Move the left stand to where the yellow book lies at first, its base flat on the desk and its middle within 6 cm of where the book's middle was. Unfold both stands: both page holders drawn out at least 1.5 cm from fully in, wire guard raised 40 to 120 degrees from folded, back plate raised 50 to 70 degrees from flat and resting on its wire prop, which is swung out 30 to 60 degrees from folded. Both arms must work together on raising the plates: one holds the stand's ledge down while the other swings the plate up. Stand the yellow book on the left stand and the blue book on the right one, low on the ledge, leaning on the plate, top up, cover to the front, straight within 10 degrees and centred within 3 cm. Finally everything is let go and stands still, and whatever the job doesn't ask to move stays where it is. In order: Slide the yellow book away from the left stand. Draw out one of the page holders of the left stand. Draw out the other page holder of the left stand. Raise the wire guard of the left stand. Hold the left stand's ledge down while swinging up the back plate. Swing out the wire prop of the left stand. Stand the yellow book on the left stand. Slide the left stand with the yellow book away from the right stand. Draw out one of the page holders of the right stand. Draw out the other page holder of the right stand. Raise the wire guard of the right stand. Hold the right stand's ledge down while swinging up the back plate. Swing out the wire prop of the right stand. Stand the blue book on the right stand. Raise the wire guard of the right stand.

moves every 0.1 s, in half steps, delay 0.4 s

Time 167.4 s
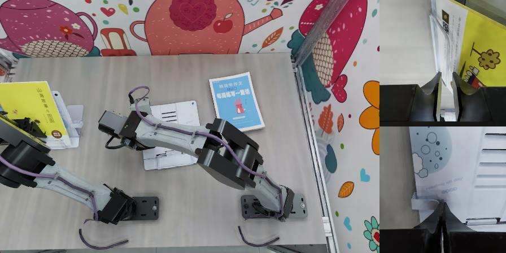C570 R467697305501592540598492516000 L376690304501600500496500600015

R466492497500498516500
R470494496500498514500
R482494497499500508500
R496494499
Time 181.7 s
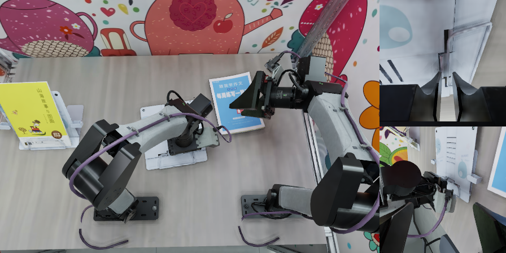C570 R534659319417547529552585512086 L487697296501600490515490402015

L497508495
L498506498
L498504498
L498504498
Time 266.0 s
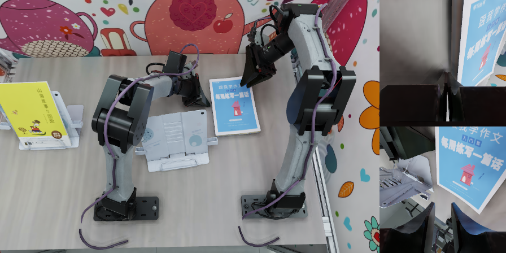C570 R543670345443582490581558509023 L517700342572568513569427501000

R564548507509504507500 L503504494
R550546505507502507500 L503506494
R538560505505500507500 L503504494
R527576506503498507500 L503504494
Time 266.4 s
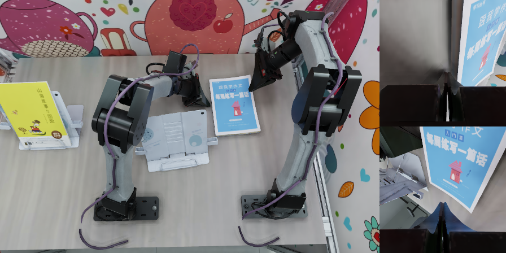C570 R552676344442581491581559505000 L517700342572568513569427501000

R518590505499498508500 L503504494
R514594504497498508500 L503506494
R507570505497500506500 L503504494
R501550504 L503504494
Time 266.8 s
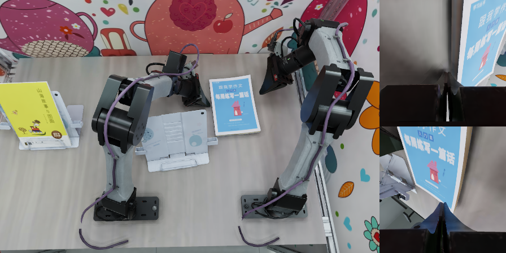C570 R561682344441581496581559506000 L517700342572568513569427501000

R497540504 L503506494
R496540499 L503506494
R494544497495500505500 L503504494
R487536494495500505500 L503504494
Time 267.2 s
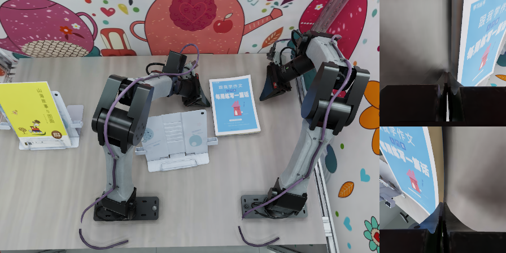C570 R563693344441580495580560507000 L517700342572568513569427501000

R478528495495500505500 L503504494
R473520494495502505500 L503504494
R472514496495502505500 L503504494
R470510496495502505500 L503504494
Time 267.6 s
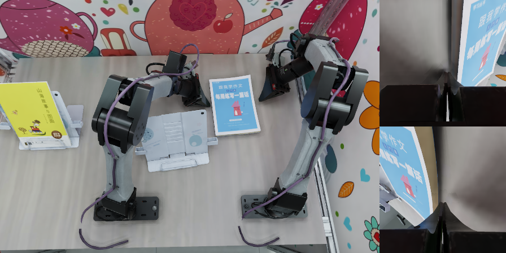C570 R563696345441581496580559508000 L517700342572568513569427501000

R466504497495502505500 L503504494
R466502497495504505500 L503504494
R468498497495504505500 L503506494
R474494500495504505500 L503504494
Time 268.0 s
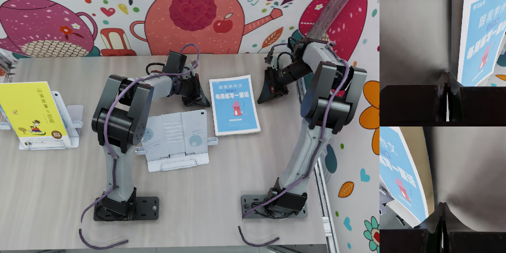C570 R562699344441581495580559508000 L517700342572568513569427501000

R478492501497504506500 L503504494
R480492501497504506500 L503504494
R482492501497504506500 L503504494
R482490499497504506500 L503504494
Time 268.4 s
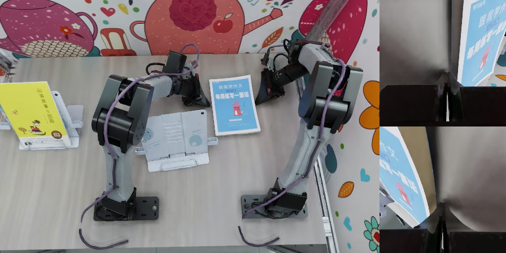C570 R560700344441581494580559508000 L517700342572568513569427501000

R482492499497504508500 L503504494
R484492500497502506500 L503504494
R488494498 L503504494
R492496499 L503504494
